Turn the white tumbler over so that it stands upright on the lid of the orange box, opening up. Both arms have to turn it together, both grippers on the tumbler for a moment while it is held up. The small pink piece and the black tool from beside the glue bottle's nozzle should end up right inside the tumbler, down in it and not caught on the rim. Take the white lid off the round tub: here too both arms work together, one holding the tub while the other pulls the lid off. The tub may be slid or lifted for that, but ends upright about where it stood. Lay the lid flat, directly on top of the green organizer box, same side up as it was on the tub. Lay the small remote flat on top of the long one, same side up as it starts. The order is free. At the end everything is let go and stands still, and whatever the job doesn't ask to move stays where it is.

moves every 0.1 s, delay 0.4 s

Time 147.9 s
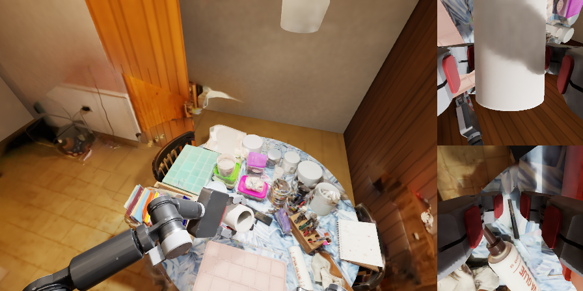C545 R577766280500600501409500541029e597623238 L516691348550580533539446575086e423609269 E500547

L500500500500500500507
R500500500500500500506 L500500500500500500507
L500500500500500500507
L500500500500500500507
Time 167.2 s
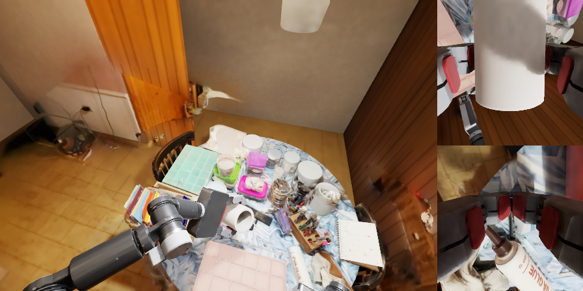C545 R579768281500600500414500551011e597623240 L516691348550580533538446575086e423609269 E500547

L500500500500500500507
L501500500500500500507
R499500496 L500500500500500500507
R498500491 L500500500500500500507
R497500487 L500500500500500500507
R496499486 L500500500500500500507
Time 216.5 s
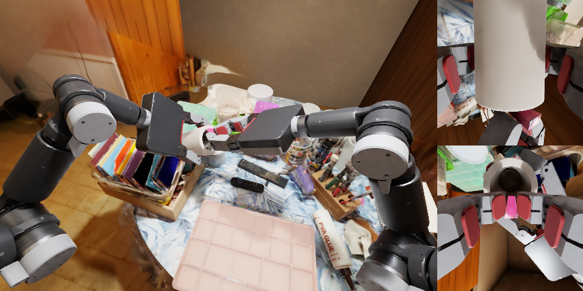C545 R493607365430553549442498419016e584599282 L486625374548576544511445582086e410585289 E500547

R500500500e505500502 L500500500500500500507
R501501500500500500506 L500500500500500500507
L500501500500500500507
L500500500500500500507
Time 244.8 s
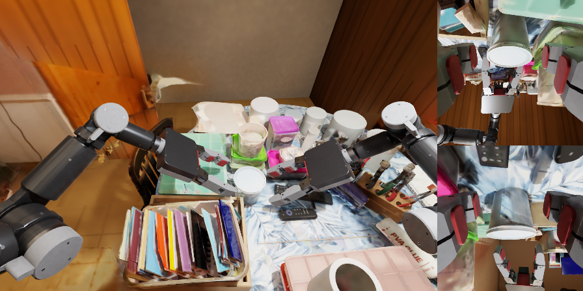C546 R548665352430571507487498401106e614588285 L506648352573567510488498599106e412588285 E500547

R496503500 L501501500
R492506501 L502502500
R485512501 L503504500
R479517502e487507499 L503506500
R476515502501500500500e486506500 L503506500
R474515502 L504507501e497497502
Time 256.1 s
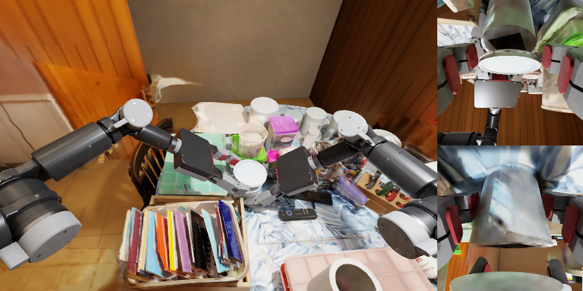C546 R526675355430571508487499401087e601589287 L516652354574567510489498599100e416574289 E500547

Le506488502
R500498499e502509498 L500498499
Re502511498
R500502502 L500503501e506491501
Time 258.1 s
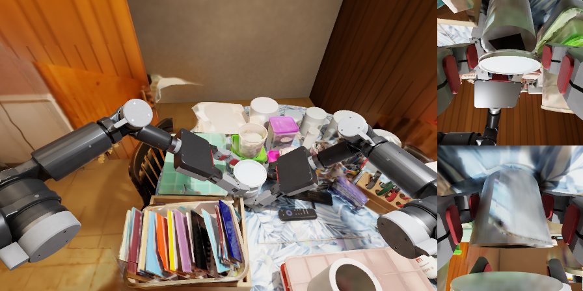C546 R526675355430571508487499401087e601589287 L516652354574567510489498599100e416574289 E500547

Le505488501
R500496500e502506498 L500497499
R500498500e503512497
R500502500 L501503501e505490502
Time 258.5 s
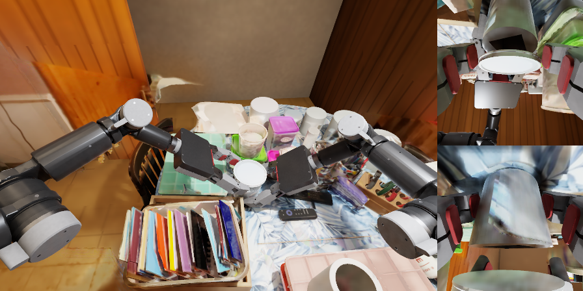C546 R526675355430571509487499401087e601589287 L516652354574567510489498599100e416574289 E500547

Le506486502
R500496500e502506498 L500496499
Re502510498
R500502500 L501503501e506491501
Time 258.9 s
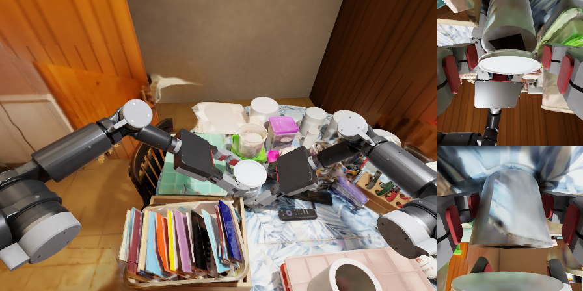C546 R526675355430571508487499401087e601589288 L516652354574567510489498599100e416574289 E500547

Le507487501
R500497500e502506498 L501496499
Re502509498
R500503500 L500502501e506491501
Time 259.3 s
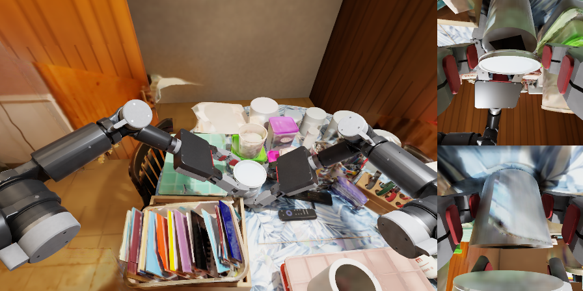C546 R526676355431571508487499401087e601589288 L516652354574567510489498599100e416574289 E500547

Le507487501
R500497500e502507498 L501496500
Re502510498
R500503500 L499504500e505493501
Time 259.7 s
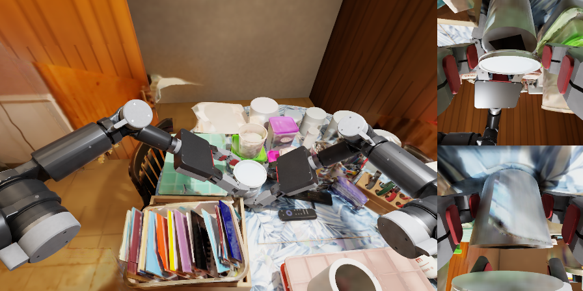C546 R526675355431571508487499401087e601589287 L516652354574567510489498599100e416574289 E500547

Le505488501
R499497500e501505499 L501496500
Re502509498
R501503500 L499504500e504493501
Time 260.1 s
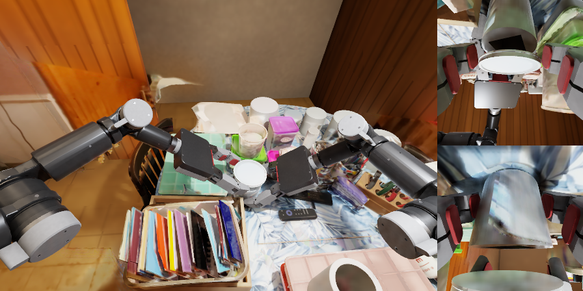C546 R526675355431571508487499401087e601589287 L516652354574567510489498599100e416574289 E500547

Le505490501
R499496500e501506499 L501496500
Re502510498
R500504500 L499504500e504493501
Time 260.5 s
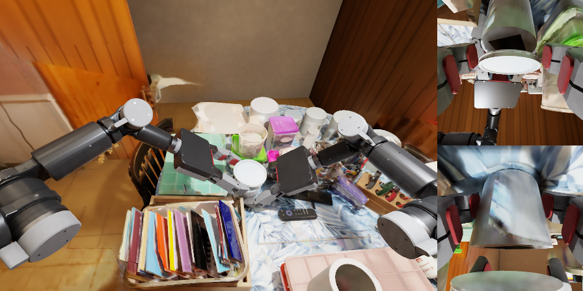C546 R526675355431571508487499401087e601589287 L516652354574567510489498599100e416573289 E500547

Le505489501
R500495500e501505499 L501496500
Re502509498
R499503500 L500503500e504493501
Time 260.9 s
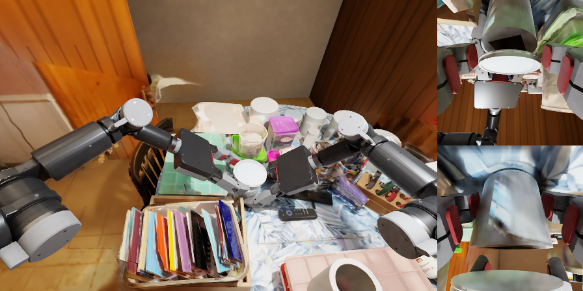C546 R526675355431571508487499401086e601589287 L516652354574567510489498599100e416573289 E500547

Le505490501
R500497499e501504499 L500496500
Re501507499
R500502500 L500503500e504493501
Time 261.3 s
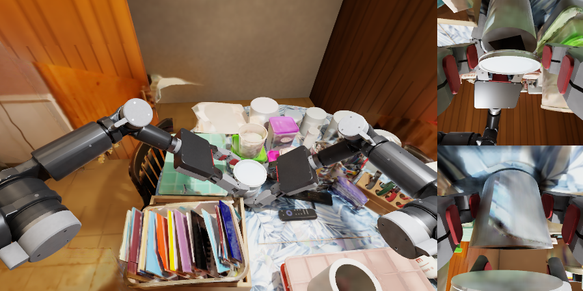C546 R526675355431572508487499401086e601589287 L516652354574567510489498599100e416573289 E500547

Le505490501
Re501505499 L500498499
Re501508499
R500503501 L500502501e505492501
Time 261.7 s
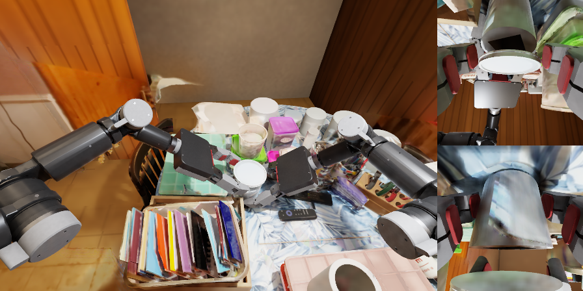C546 R526676355431572508487499401086e601589287 L516652354574567510489498599100e416574289 E500547

Le505489501
R500498499e502507498 L500498499
Re502510498
R500503500 L500502501e506490502
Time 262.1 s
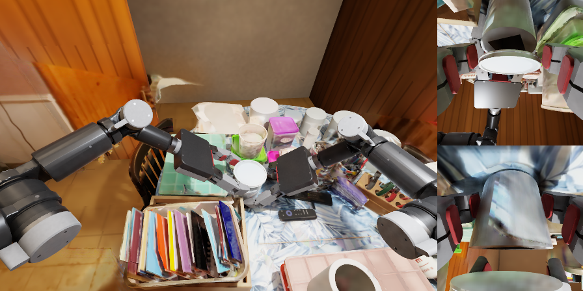C546 R526676355431572508487499401086e601589287 L516652354574567510489498599100e416574289 E500547

Le506487502
R500498499e502508498 L500497499
Re503512497
R500503501 L500504500e505491502
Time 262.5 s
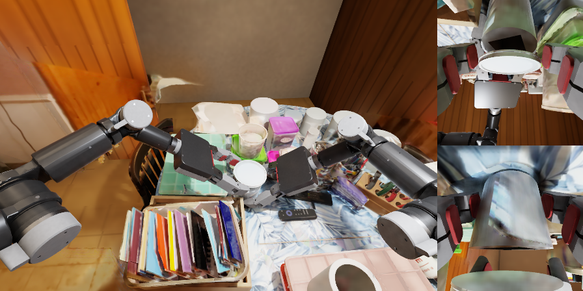C546 R526676355431572508487499401086e601589287 L516652354574567510489498599100e416575289 E500547

Le506485502
R501497498e502509497 L500496500
Re503514497
R500503501 L500504500e505494501
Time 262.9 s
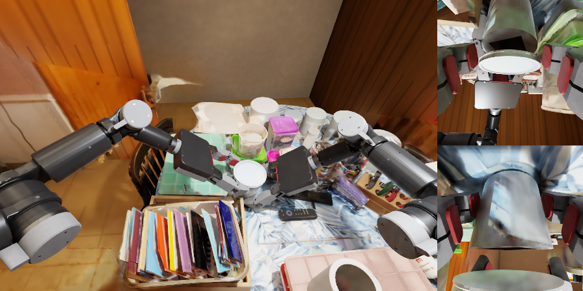C546 R526676355431571508487499401086e601589287 L516652354574567510489498599100e416575289 E500547

Le506489501
R500497499e501505499 L501496500
Re502508498
R500503500 L500503500e505492501
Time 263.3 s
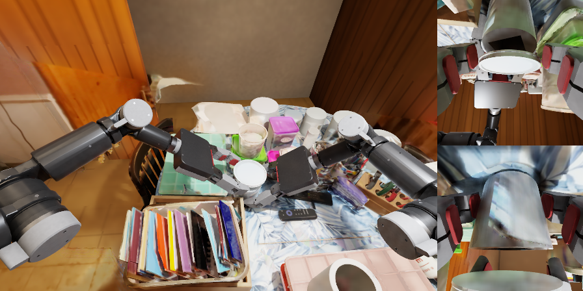C546 R526676355431572508487499401086e601589287 L516652354574567510489498599100e416574289 E500547

Le506489501
R500498499e501506498 L500497500
Re501509498
R499503500 L500503500e505492501
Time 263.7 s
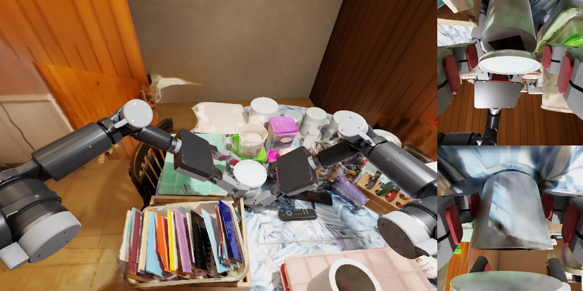C546 R526676355431572508487499401086e601589287 L516652354574567510489498599100e416574289 E500547

Le505488501
R500496500e502506499 L500496499
Re502510498
R500503500 L499504500e506491501
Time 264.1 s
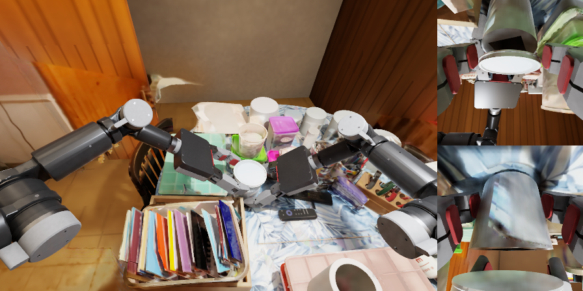C546 R526676355431572508487499401086e601589287 L516652354574567510489498599100e416574289 E500547

Le507486501
R499496500 L492496502500498501500
L483499505500496503500
R501502500500500500533 L468499510500491505500e467537494
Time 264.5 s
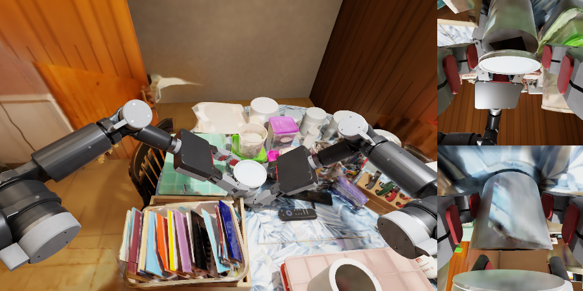C546 R526676355431572508487499401086e601589287 L516652354574567510489498599100e415575289 E500547

R500503500500500500533 L454501513500489507500
R500502500500500500512 L447504517500490507500
L446507517500492505500
L448511518500496502500
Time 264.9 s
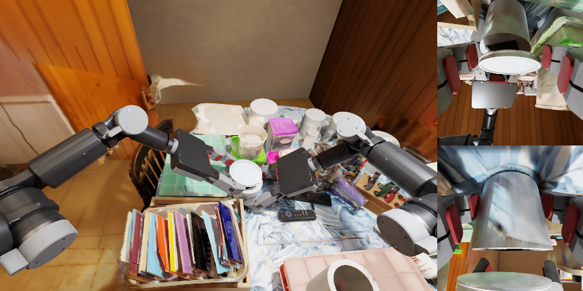C545 R527675360431572507488499401089e601586294 L511649361571569514482498598100e411578293 E500547

L447517518e484503497
R506500499 L459517515e491503497
R511500499 L473516512
R521499497 L485518507
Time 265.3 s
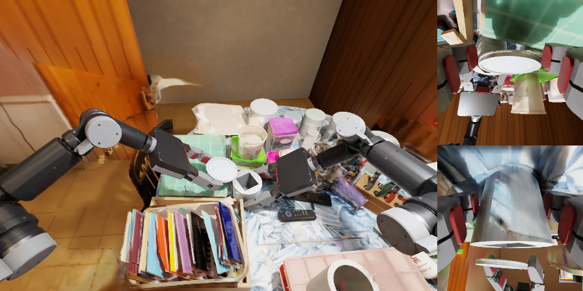C545 R526675360431572508488499401106e601585294 L490652366562575521470497595100e399586291 E500547

R530496496 L495517503
R537488496 L499513502
R540479495500500499500 L499510502
R538477491500499492500 L500505502
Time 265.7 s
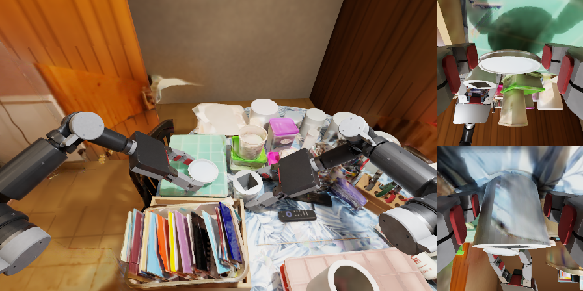C545 R530675360430571507488499401106e603586294 L474660370562576521470498595100e394586290 E500547

R536476486499498486500 L500501502
R531480481499496479500 L500500502501500500517
R528484478499495474500 L500500502501500500517
R525485476500494473500 L500500501500500500514
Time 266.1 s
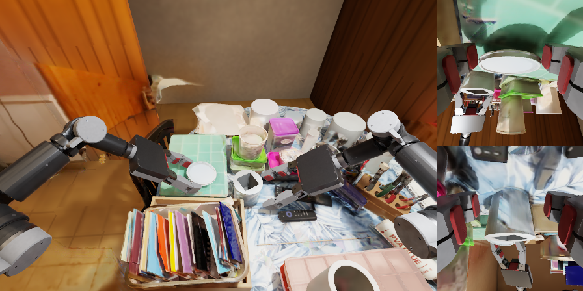C545 R545668357432573507488499401106e612589291 L473665371562576522469498595100e394587290 E500547

R525485476500494472500e475489513 L498500501
R521486478499495475500e472488513 L493497499
R518486481499495477500 L488495497
R511491488500497485500 L482488496
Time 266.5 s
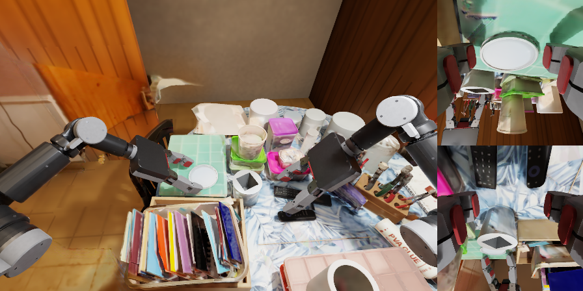C545 R559661348460592502494500400106e612588292 L473665371562575522469498595106e394587289 E500547

R505495494500498492500 L478481494
R502498497500499497500 L480474495
L483470496
L488477498
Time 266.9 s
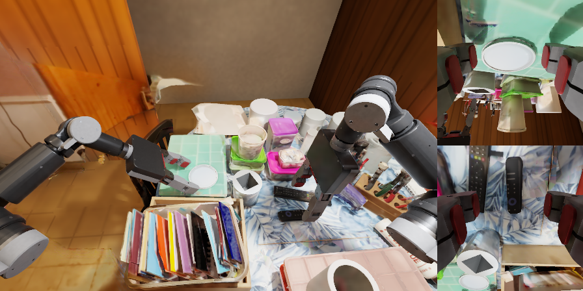C545 R568655339495600500500500400106e603583296 L469663370562576522470497595106e391588289 E500547

L493487500
L497494501
L499498501
hold
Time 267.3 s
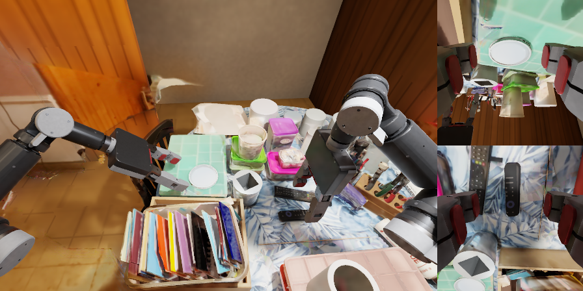C545 R569654338500600500502500400106e600582297 L462653367562576522470498595106e384588287 E500547

hold
hold
R500504499500500500460
R501509499500500500460
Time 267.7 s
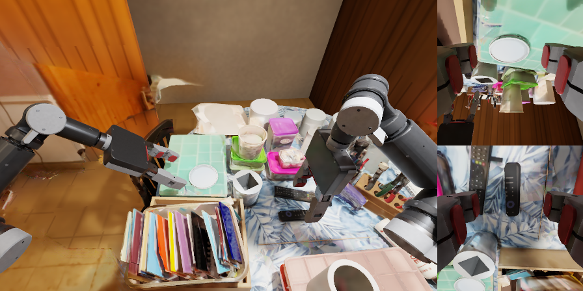C545 R569654338500600500502500400106e600582297 L461650366562576522470497595106e383587287 E500547

R502515499500500500489
R503519498
R503521498499499499512
R502521498
R501523498500500500505
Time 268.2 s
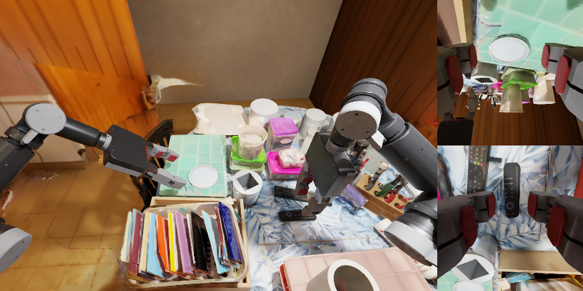C545 R570657338500600500501500400052e601584296 L461650367562576522470497595106e383587287 E500547

R502525498
R501525498
R500525499500500500505
R501520499
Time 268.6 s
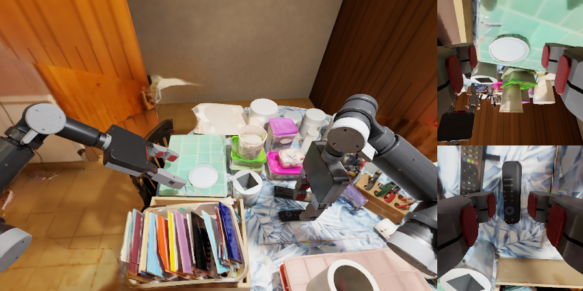C545 R570666338500600500502500400057e602588294 L461650367562576522469497595106e383587287 E500547

R501515499
R500507499
R500501499500499500506
hold
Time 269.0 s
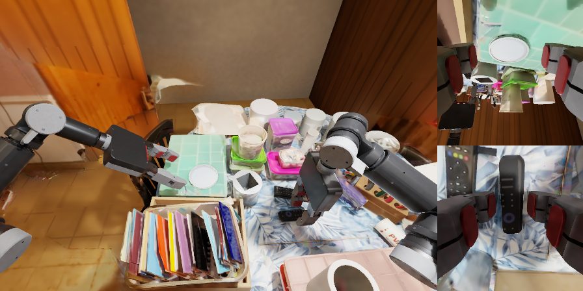C545 R570676338500600501502501400055e603593291 L461650367562576522469497595106e383587287 E500547

hold
R500500500499500500506
hold
hold
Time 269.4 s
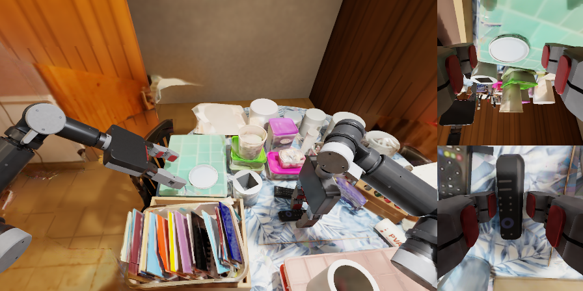C545 R571680337500600500502500400053e604594290 L461650367562576522469497595106e383587287 E500547

hold
R500500500500500500507
hold
hold
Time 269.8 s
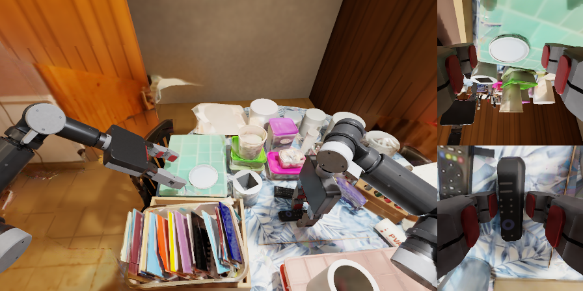C545 R571680338501600500502500400052e604594290 L461650367562576522469497595106e383587287 E500547

R500500500500500500506
hold
hold
R500500500500500500505
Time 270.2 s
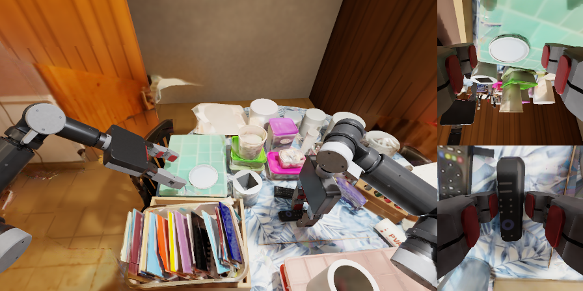C545 R571680337501600500502500400054e604594290 L461650367562576522469497595106e383587287 E500547

R500501501
R500500501500500500494
R500500500
R499500500500500500508
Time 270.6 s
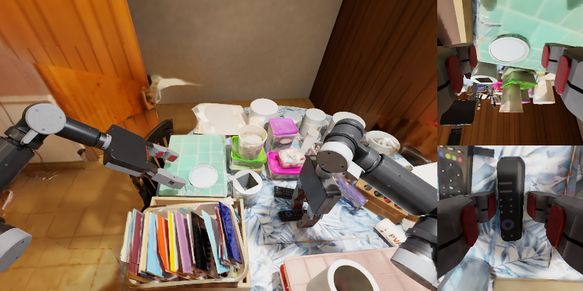C545 R571680338501600500502500400057e604594290 L461650367562576522469497595106e383587287 E500547

hold
hold
hold
R500500500500500500505
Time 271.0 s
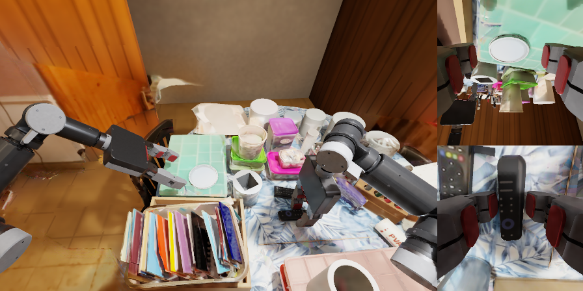C545 R571680338500600500502500400051e604594290 L461650367562576522469497595106e383587287 E500547

hold
hold
hold
hold
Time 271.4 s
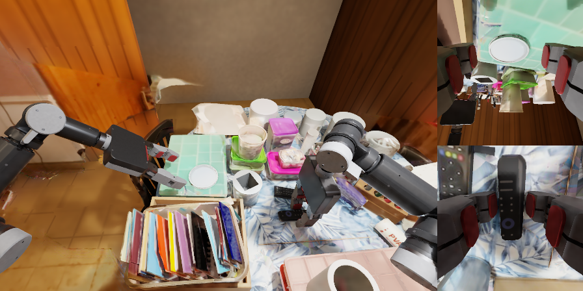C545 R571680338500600500502500400052e604594290 L461650367562576522469497595106e383587287 E500547

hold
hold
hold
hold
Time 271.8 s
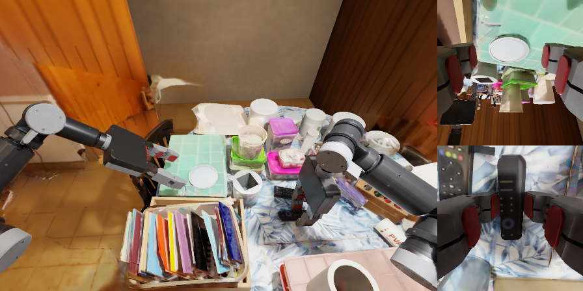C545 R571680338500600500502500400048e604594290 L461650367562576522469497595106e383587287 E500547

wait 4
R500500500500500500496
hold
R500501500500500500495
hold
R500501500500500500509
R500502500
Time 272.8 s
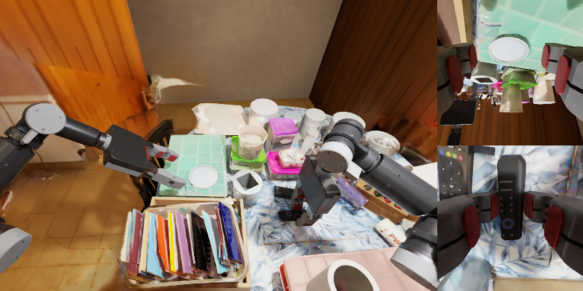C545 R571680338500600500502500400043e604594290 L461650367562576522469497595106e383587287 E500547

R500501500500500500507
R500501500500500500507
R500500500
R500499500500500500505
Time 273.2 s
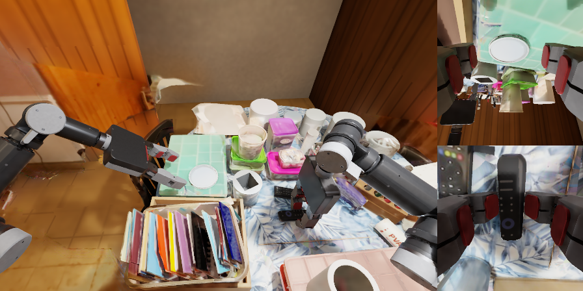C545 R571680338500600500502500400033e604594290 L461650367562576522469497595106e383587287 E500547

R500497500
R500495500500500500505
R500489500500500500505
R500485501500500500506
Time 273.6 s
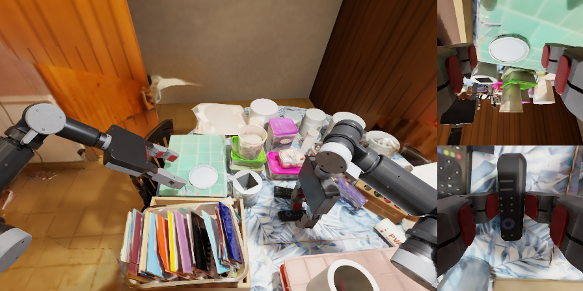C545 R571680338500600500502500400035e604594290 L461650367562576522469497595106e383587287 E500547

R499484501500500500506
R500483501500500500505
R499490501500500500505
R499497501500500500505
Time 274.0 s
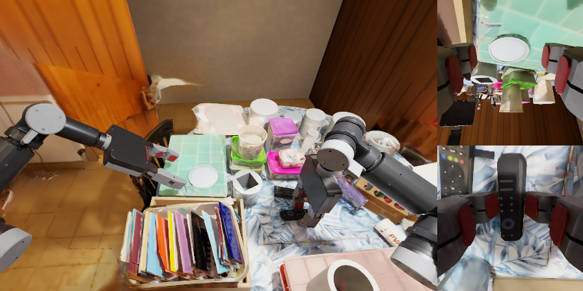C545 R572678337501600500502500400035e604593291 L461650367562576522469497595106e383587287 E500547

R500500500500500500506
R500500500500500500507
hold
R500500500500500500505
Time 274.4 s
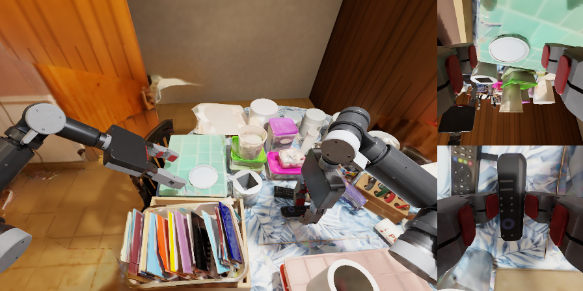C545 R571672338501600500502500400034e603591292 L461650367562576522469497595106e383587287 E500547

R500500500500500500507
R500500500500500500505
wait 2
R503499505500503500500
R506499511500505500500
R510499520501507500500
R514499527501510500500
R516498530500512500500
R516498530500511500500
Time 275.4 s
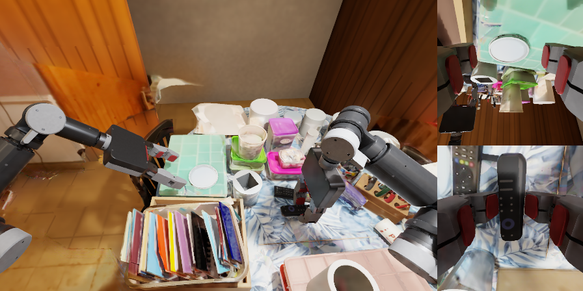C545 R572672339501600500500500400035e603590293 L461650367562576522469497595106e383587287 E500547

R513500526501509500500
R510502520501508500500
R506506511500504500500
R503510503
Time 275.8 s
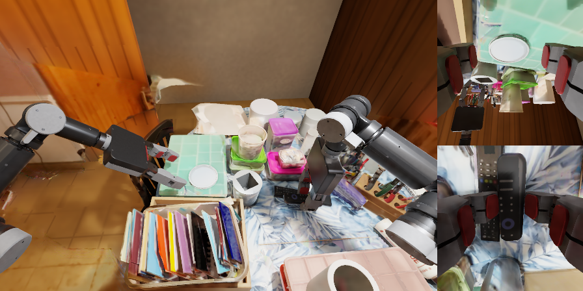C545 R578672351501600501484501401035e601582297 L461650367562576522469497595106e383587287 E500547

R500508500
R500504500
hold
hold
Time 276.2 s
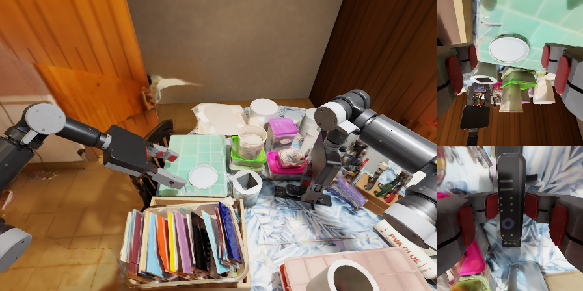C545 R581674358500600501476501403035e599575299 L461650367562576522469497595106e383587287 E500547

hold
hold
hold
R500500500500501500510
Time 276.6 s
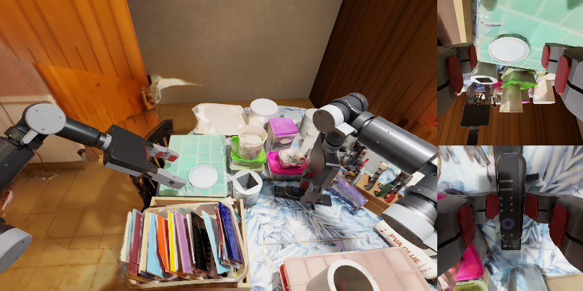C545 R581676358500600501475501403035e598576299 L461650367562576522469497595106e383587287 E500547

R500499500500501500510
R500497500500500500511
R499497500500500500512
R500495500500500500513
R500493500500500500515
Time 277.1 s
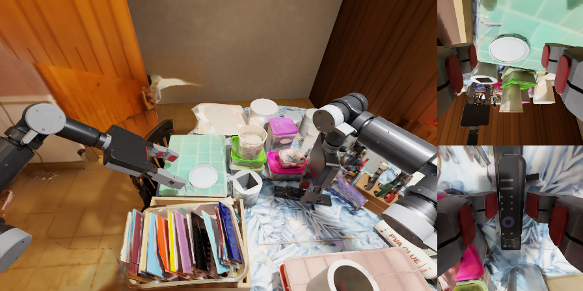C545 R581676358500600501475501403041e598576299 L461650367562576522469497595106e383587287 E500547

R500485499500500500507
R500479498500501500509
R501472493500501500521
R501467488500500500526
